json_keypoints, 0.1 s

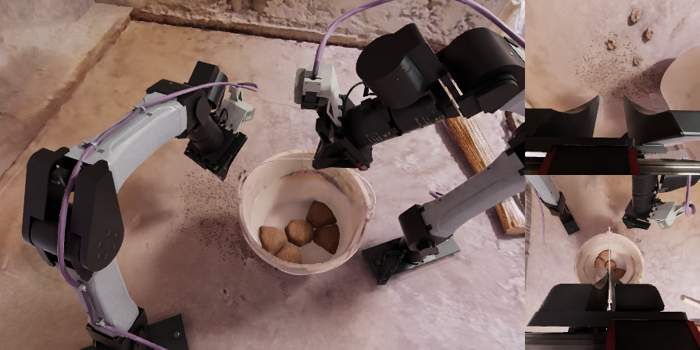R 90 -78 330, 38 65 -66, 88 -47 5, 2. L 279 56 136, 20 -32 -93, -85 -53 0, 48. Camera -210 120 771, 56 -20 -81, -34 -94 0
{"right": {"points": [44.3, -155.7, 409.6, 80.3, -72.8, 329.9, 100.0, -83.2, 331.0]}, "left": {"points": [255.8, 94.2, 247.9, 250.4, 38.0, 136.6, 308.2, 74.4, 136.4]}}

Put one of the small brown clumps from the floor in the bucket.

{"right": {"points": [32.9, -153.5, 402.5, 52.1, -66.7, 321.3, 71.2, -72.7, 321.9]}, "left": {"points": [264.9, 55.8, 239.1, 253.4, -2.8, 129.6, 315.7, 24.4, 129.6]}}
